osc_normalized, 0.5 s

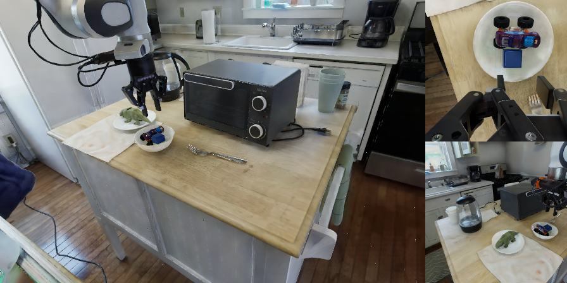R 497 -37 145, 0 -1 -100, 97 -24 1, 43. Camera 26 -559 442, 71 46 -53, 51 -86 -6

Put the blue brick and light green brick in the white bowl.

[-0.001, -0.006, 0.001, 0.000, 0.000, 0.000, 0.03]
